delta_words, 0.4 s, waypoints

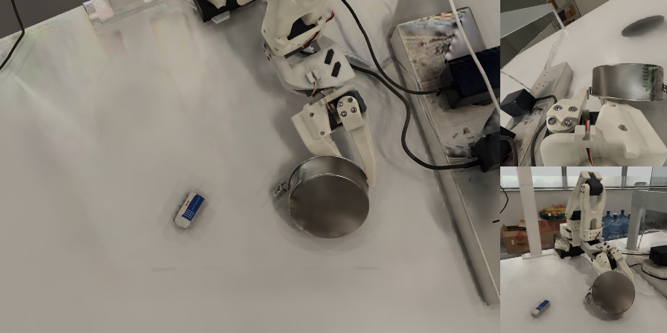R 120 610 155, 48 20 -85, -82 45 -35, 5. Camera 663, 0 97 26, 100 0 0

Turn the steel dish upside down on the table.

R right 13 down 1 away 7 tipnear 1 ccw 2 open 15
